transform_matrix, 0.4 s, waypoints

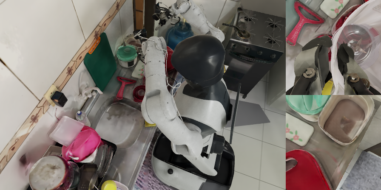R 455 -557 287, 70 39 -60, 48 -88 -2, 120. L 374 -164 405, 37 -48 -79, -75 -66 5, 7. Camera 95 578 1270, 18 -48 -86, -93 -37 1
right matrix: 0.532 0.479 0.698 0.455 0.274 -0.877 0.394 -0.557 0.801 -0.018 -0.598 0.287; gripper: 0.120
left matrix: 0.545 -0.753 0.369 0.374 -0.580 -0.656 -0.482 -0.164 0.605 0.049 -0.794 0.405; gripper: 0.007

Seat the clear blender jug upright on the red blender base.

left matrix: 0.559 -0.736 0.382 0.377 -0.561 -0.675 -0.479 -0.220 0.610 0.054 -0.790 0.409; gripper: 0.000
